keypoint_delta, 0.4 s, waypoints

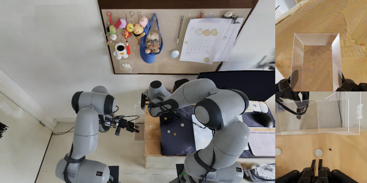R 88 1116 569, 0 100 -1, 7 1 100, 10. L -26 1233 468, 91 30 -28, -3 72 69, 81. Camera 1159, -2 83 56, 100 3 0

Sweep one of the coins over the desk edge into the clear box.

R490506501499500498501500506 L500501500502470471499527526
